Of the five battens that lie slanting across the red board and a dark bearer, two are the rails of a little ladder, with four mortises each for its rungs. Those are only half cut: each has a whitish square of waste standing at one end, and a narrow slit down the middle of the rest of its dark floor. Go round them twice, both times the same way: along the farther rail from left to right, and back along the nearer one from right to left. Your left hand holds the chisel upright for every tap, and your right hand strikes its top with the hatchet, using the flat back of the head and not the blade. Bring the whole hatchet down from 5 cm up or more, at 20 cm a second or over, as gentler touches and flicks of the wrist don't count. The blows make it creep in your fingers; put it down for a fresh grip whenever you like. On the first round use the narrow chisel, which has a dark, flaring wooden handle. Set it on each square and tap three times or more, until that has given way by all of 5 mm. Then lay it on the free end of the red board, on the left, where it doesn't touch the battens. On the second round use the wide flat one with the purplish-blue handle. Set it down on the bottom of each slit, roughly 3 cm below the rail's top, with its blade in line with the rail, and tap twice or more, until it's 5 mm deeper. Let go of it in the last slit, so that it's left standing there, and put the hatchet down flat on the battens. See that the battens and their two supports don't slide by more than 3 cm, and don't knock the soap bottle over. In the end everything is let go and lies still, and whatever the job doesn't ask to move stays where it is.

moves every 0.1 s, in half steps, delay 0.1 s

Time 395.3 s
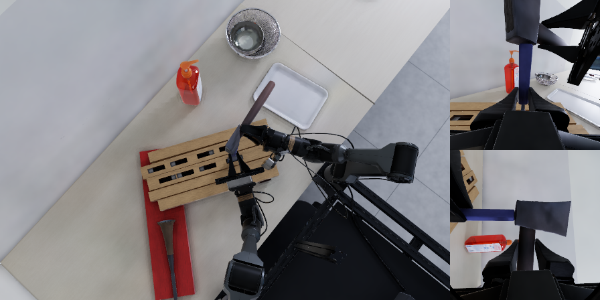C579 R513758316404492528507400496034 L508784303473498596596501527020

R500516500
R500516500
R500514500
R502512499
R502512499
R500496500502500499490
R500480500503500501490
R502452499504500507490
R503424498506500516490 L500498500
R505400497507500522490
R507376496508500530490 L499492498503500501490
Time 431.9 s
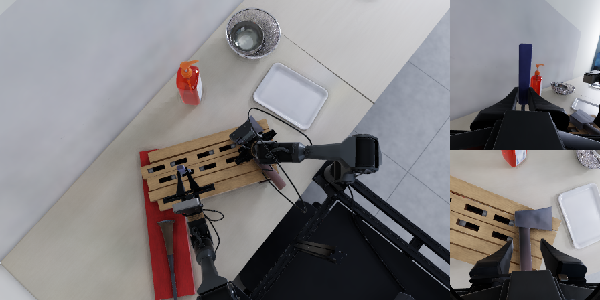C579 R523798313485594530578493562056 L468771287472488595596501528020

R522472483504512509500
R522486490506512508500
R523492492506510506500
R520494494506508506500
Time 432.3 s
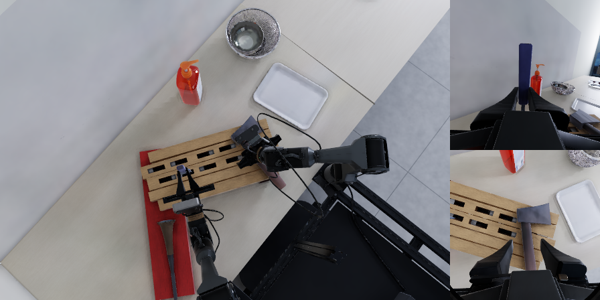C579 R524794309480592533582498557056 L468771287472488595596501528020

R517494496505506504500
R514494500504504502500
R513494501
R512496504
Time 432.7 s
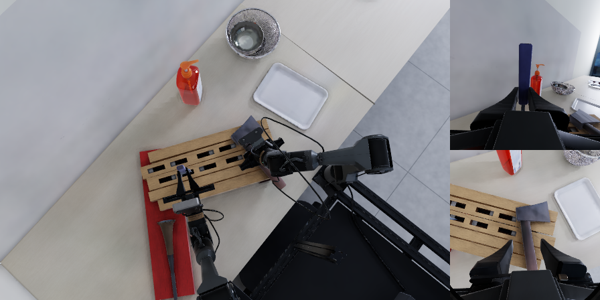C579 R526793308478591535584499554056 L468771287472488595596501528020

R512496504
R511496505
R511496505
R508498504
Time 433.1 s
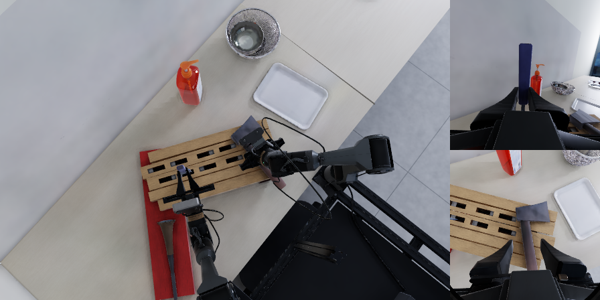C579 R526793308478591535584499554056 L468771287472488595596501528020

R507498503
R506500501
hold
hold
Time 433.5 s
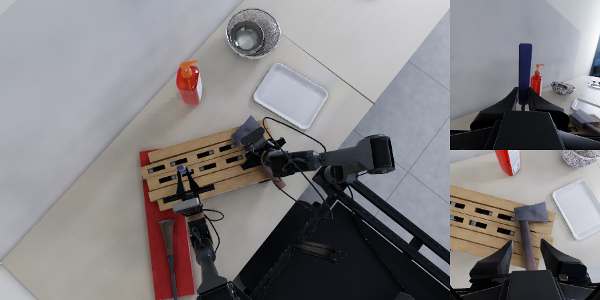C579 R527793308479591536584498554056 L468771287472488595596501528020

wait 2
R495510503
R492518506500496500500
R485542513501490502500
R476562518499486503500
R474574522499484503500
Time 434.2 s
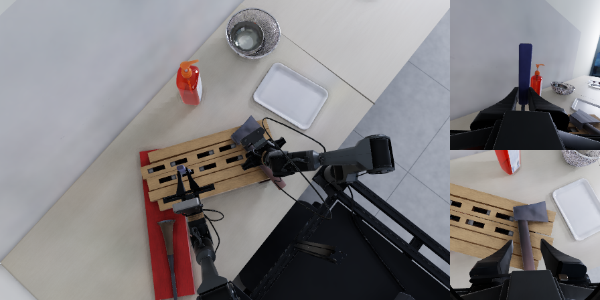C579 R527796309478591536583498556056 L468771287472488595596501528020

R475578519498482501500
R480570513498486501500
R484562508498490501500
R489552505498494504500
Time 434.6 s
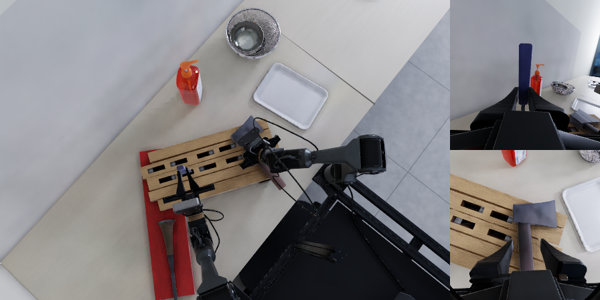C579 R525807312476591534579498562056 L468771287472488595596501528020

R491548504
R492540503
R494532502
R494522502
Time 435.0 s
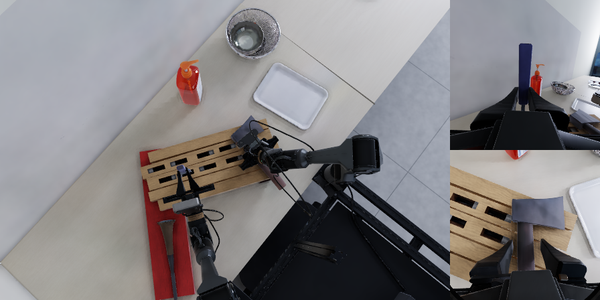C579 R525814312475591533577498564056 L468771287472488595596501528020

R494514502
R494510502
R494508502
R496508501497500499460
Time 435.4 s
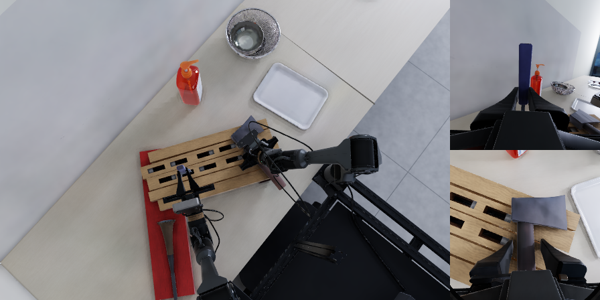C579 R524815312474591533577499564056 L468771287472488595596501528020

R496506501499500498460
R498504501499500498460
R500504500499502498468
R500504500499500498468
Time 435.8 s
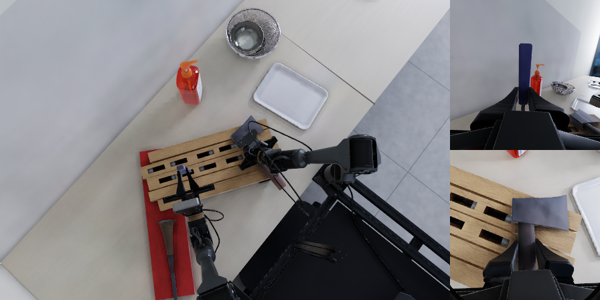C579 R524816312474591533577499564033 L468771287472488595596501528020

R500504500499500498468
hold
hold
R498494501
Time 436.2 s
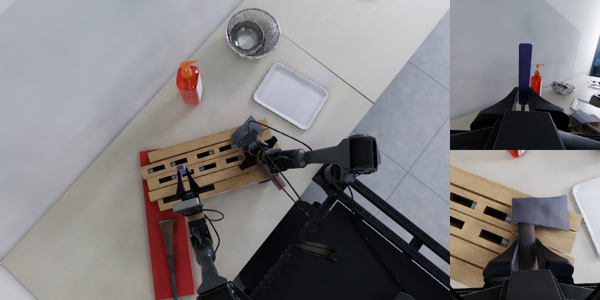C579 R524816312474591532577500564033 L468771287472488595596501528020

R497484502502502499490
R493460504503502501490
R492436506
R491414504
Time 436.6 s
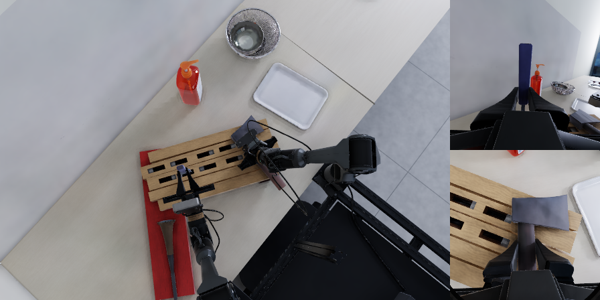C579 R524815312476592532578498563033 L468771287472488595596501528020

R488396503504498509490
R482394502503498515490
R479402502502496518490
R479422502502496518490
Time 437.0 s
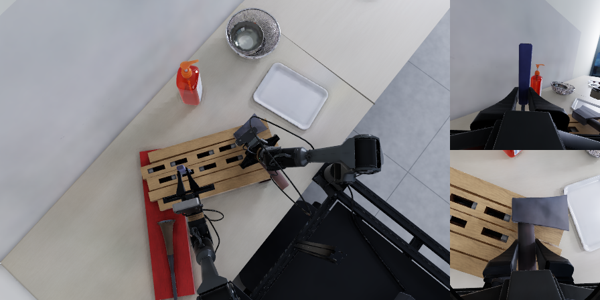C579 R526808312481593532578495562033 L468771287472488595596501528020

R481438503504496517490
R482446505504498517490
R481446503504498517490
R481446503504498517490
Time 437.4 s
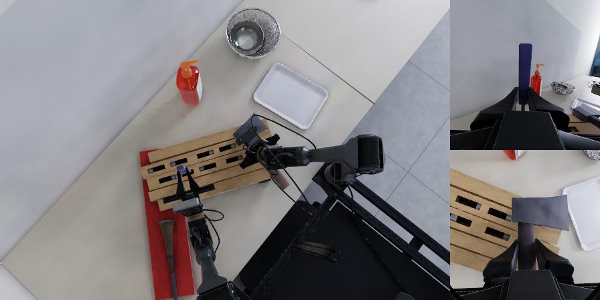C579 R526807312481593531578495563033 L468771287472488595596501528020

R479446504504498517490
R481454503504498514490
R487470502504498509490
R494486502503498505490
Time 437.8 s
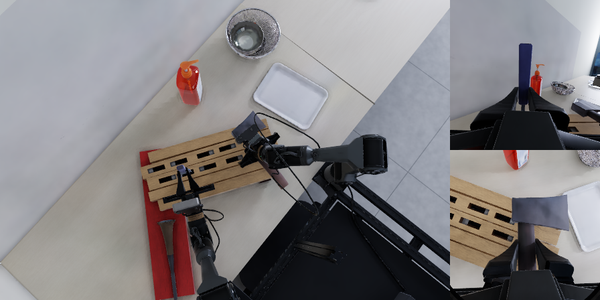C579 R524801312476592532578499563033 L468771287472488595596501528020

R498496501
hold
hold
hold
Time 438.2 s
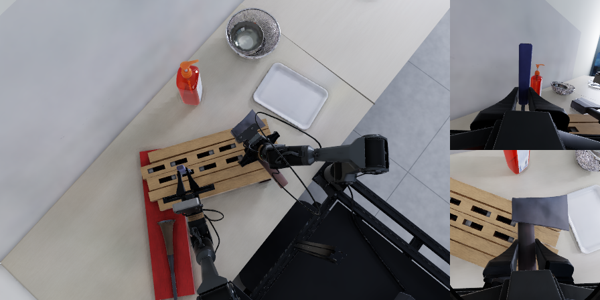C579 R523800313474591533578499563033 L468771287472488595596501528020

R498498497501494502490
R494496494501488502490
R487490492502474503490
R482486488504462507490
R476482482507454510490
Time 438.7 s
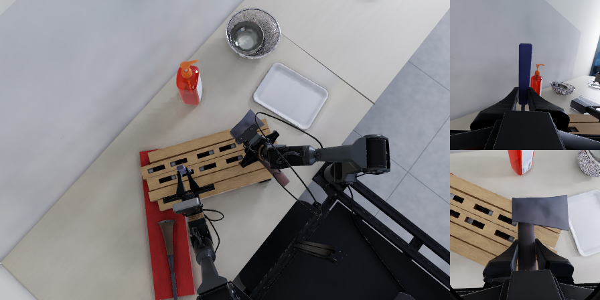C579 R523799312472590532573498569033 L468771287472488595596501528020

R473478482508452512490
R472476483511452512490
R471472486512450514490
R471470486513452515490
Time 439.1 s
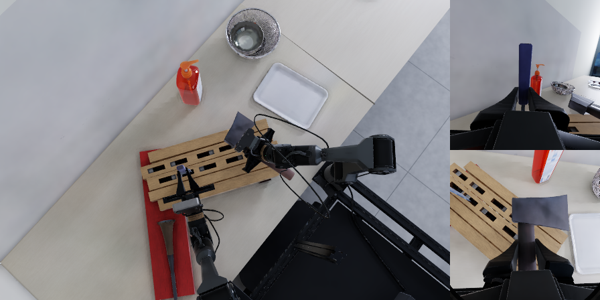C579 R520795310461588528552496585033 L468771287472488595596501528020

R471466486514452517490
R468462485517454518490
R468458485519454521490
R467454486520454523490
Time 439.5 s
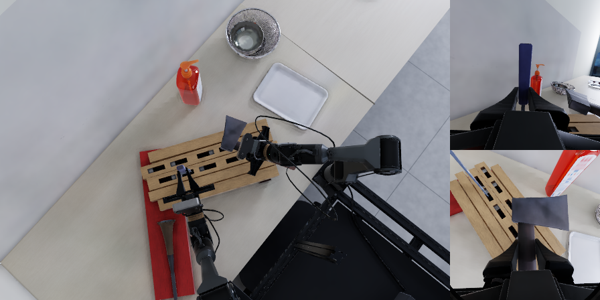C579 R518792308451584523528490595033 L468771287472488595596501528020

R467450486522456526490
R465446487523458528490
R465442487524458529490
R466438489527460530490
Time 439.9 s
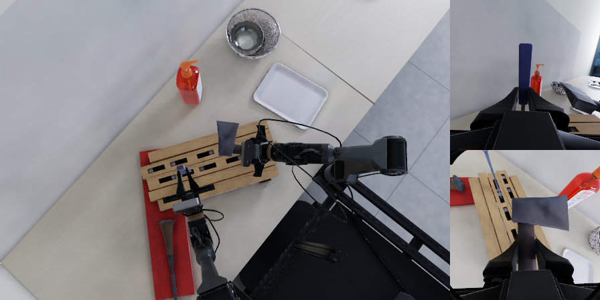C579 R516787306440578520505479598033 L468771287472488595596501528020

R467434491528460532490
R467432491531462532490
R468428492532464534490
R468422492533466535490
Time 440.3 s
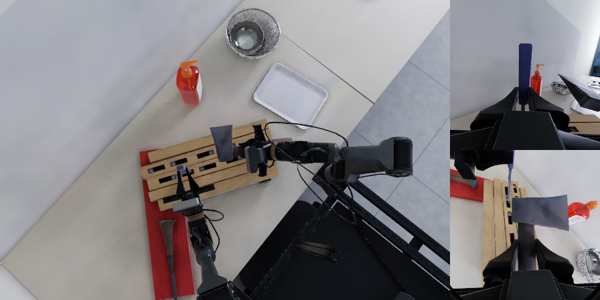C579 R514782305431570517486464592033 L468771287472488595596501528020

R469418494534468537490
R471414496536470539490
R473412496537472540490
R476408500538474539490
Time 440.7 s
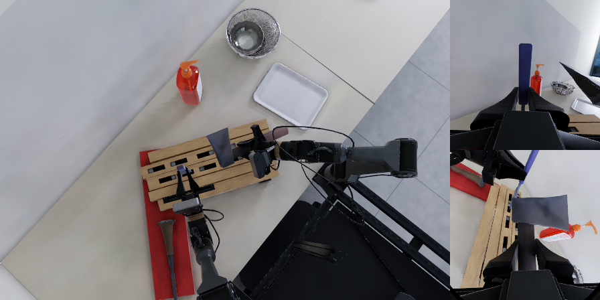C579 R513775304422561515473446580033 L468771287472488595596501528020

R478404500539476541490
R479402502542478541490
R482398502542480544490
R485396503543482543490
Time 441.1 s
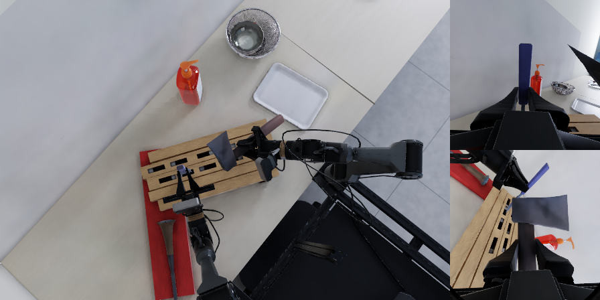C579 R512769304415551514467428562033 L468771287472488595596501528020

R486394504546484544490
R490390507547486545490
R493388504547486545490
R498388504549488544490
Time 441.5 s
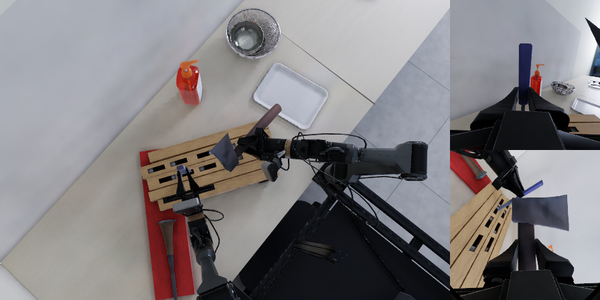C579 R512761305409539516470413540033 L468771287472488595596501528020

R501386502549490544490
R503392501546492544490
R503396501542494541490
R502408499527496537490
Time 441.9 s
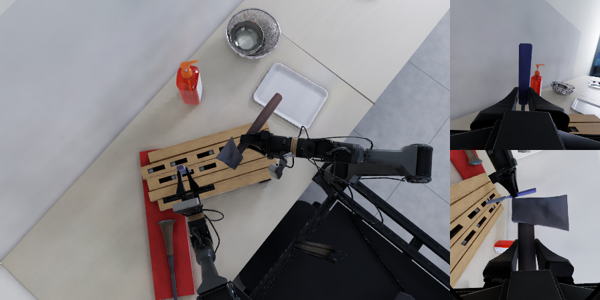C579 R514754306405526517476404514033 L468771287472488595596501528020

R498418501516500535490
R497426502507500532490
R495432503503502529490
R495434503500502529490
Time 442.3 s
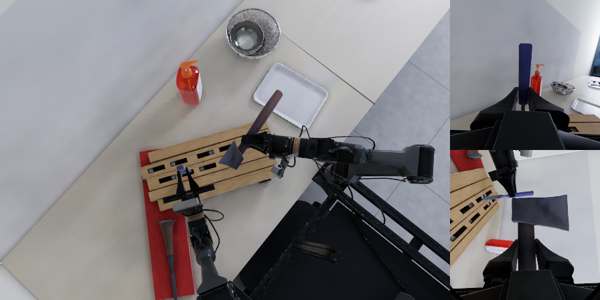C579 R514751306404522517479402504033 L468771287472488595596501528020

R497434502500502529490
R497432502500502529490
R497436502500502529490
R497444502502502525490
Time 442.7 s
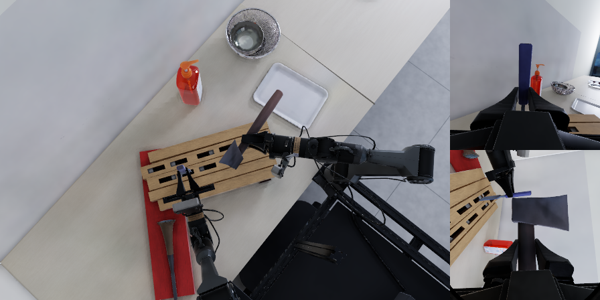C579 R514749306403519517482402505033 L468771287472488595596501528020

R497454502502500521490
R498468501502500513490
R498482501500500507490
R500494500
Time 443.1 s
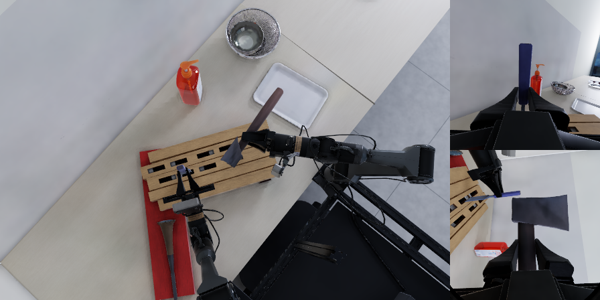C579 R513743306402510517491401505033 L468771287472488595596501528020

hold
hold
hold
R490498499501500502490
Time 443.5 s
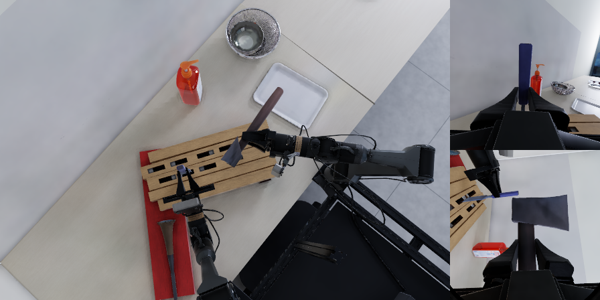C579 R513743306402509517492400505033 L468771287472488595596501528020

R481494501 L501502502
R458484502502498506490 L501506502500502500490
R436478502501498509490 L502510503
R419476501501496512490 L502516506
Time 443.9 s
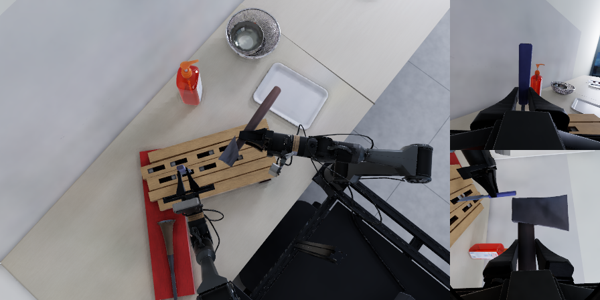C579 R510741306402507517494400504033 L468772288472489595596501528020

R413478500502496513490 L503522508499502498490
R411482500501496516490 L499524510499502498490
R411484497503496515490 L499524510499502498490
R415490495503496515490 L499520510499502498490
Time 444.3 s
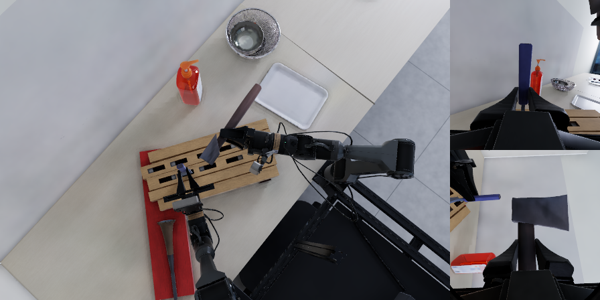C579 R496738307401499515501400503033 L467777289472493596596501528020

R425492495502496513490 L500516507
R442494496501496512490 L502510506500502500490
R452496496501498509490 L502508506
R461496495501498509490 L502506503
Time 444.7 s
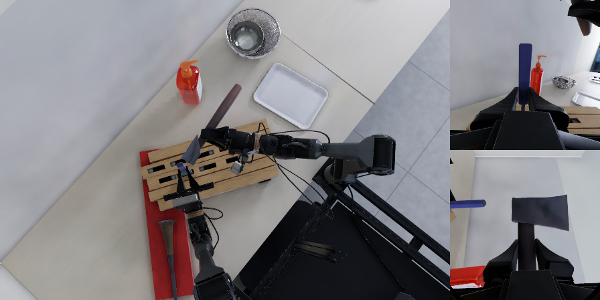C579 R483738307401493513507400502033 L467781290472495596596500528020

R466496496501498509490 L502506503
R473496496500498507490 L504504502
R479496497502498506490 L502502503
R486496497 L504500502
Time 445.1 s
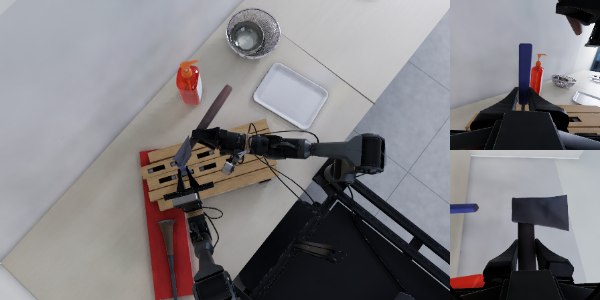C579 R477738306401490512510401502033 L467782290472496596596500528020

R486494497 L504500502503502501490
R486494497499500506490 L504500502
R484494498 L502502503
R489494498 L502504503
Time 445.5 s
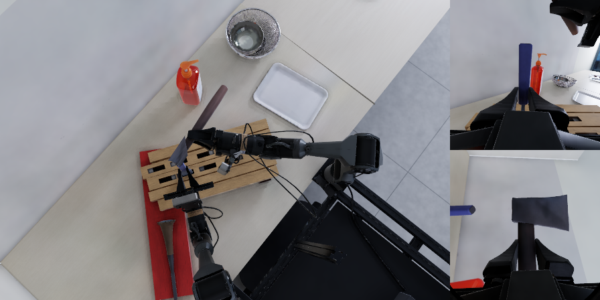C579 R474739306401488511512401501033 L467783290472496596596500528020

R494496499 L503504501
R500494500 L503502501
R503492501 L503504501
R504492502 L503504501
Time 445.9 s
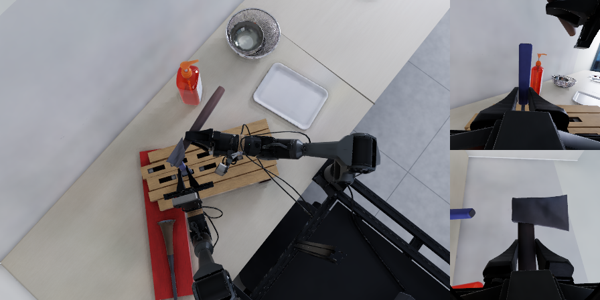C579 R473739305401488511512401502033 L467783291472496596596500528020

R504492502 L503504501
R504492502 L503502501
R503494501
R503494501
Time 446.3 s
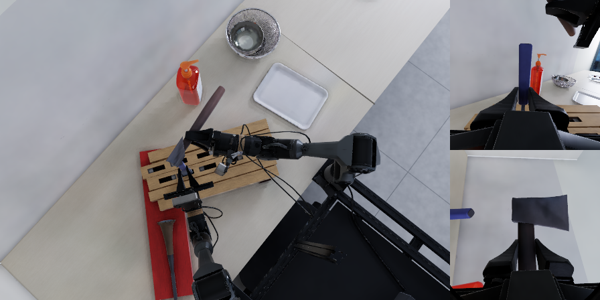C579 R473739306401488512513401502033 L467783291473496596596500527020

R502494499
R502496499
R502496499
hold
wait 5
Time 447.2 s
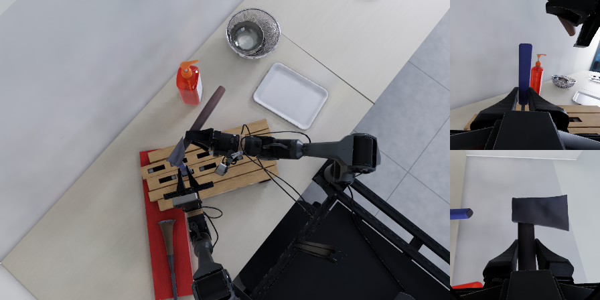C579 R473739305402487512513401502033 L467783291473495596596500527020

hold
R491552501499498488490
R482648498498498468490
R482694498495498457490
R484672498496498462490
R492620498497498471490
R498556497498498487490
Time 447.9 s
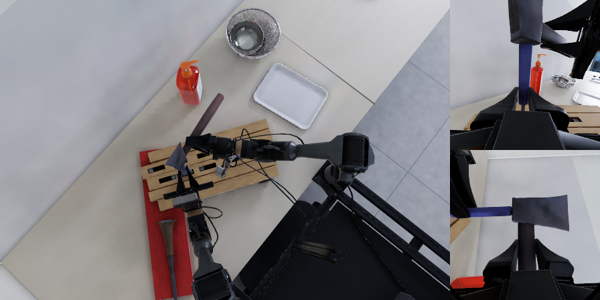C579 R472757306401500512500400505033 L466783291473495596596500527020

R498540497504498488490
R498540497504498488490
R498540497504498488490
R499538498502500489490
R499536498502500489490
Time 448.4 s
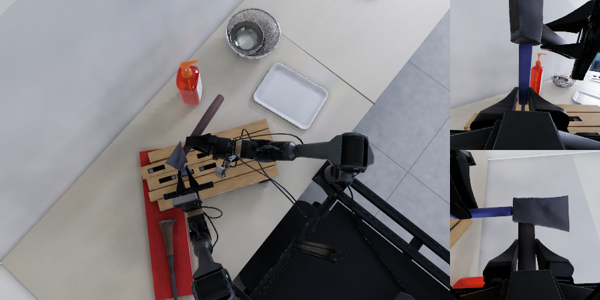C579 R472758306401500512500400506033 L466783291473496596596500527020

R499534498503500491490
R499534498502500489490
R499532498501500490490
R499530498501500490490
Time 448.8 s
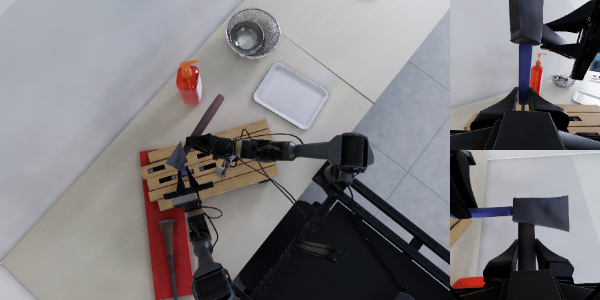C579 R472758306401500512501400505033 L466783291473496596596500527020

R499528498502500492490
R499528498502500492490
R499526498502500492490
R499524498502500492490
R499524498502500492490
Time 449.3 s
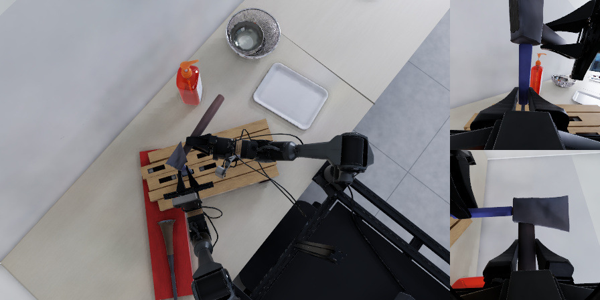C579 R472758306401500512501400505033 L466783291473496596596500527020

R499522498500500493490
R499522498500500493490
R499520498500498493490
R499518498501498494490
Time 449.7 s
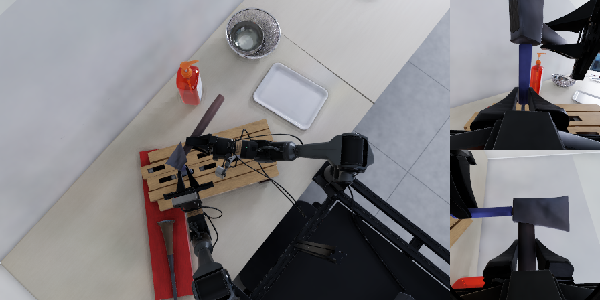C579 R472758306401500512501400505033 L466784291473496596596500527020

R500516500 L500496500
R500514500 L500494500
R500514500 L502494499
R499512498 L502496499
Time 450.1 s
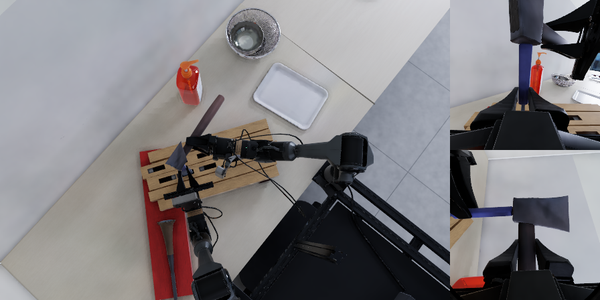C579 R472758306401500512500400505033 L466784291473497596596500527020

R500512500 L500494500
R500512500 L502494499
R500510500 L502494499
R500510500 L502496499
